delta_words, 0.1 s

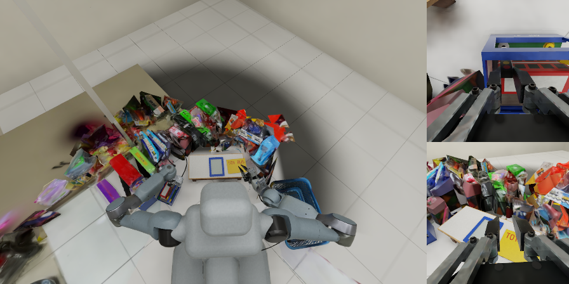R 173 1282 495, -49 37 79, 85 0 53, 20. L -306 1505 443, -8 100 4, -38 1 -93, 17. Camera 1647, 0 88 47, 100 1 0

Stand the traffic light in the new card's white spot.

R open 1 L right 1 down 6 tipaway 0 close 6
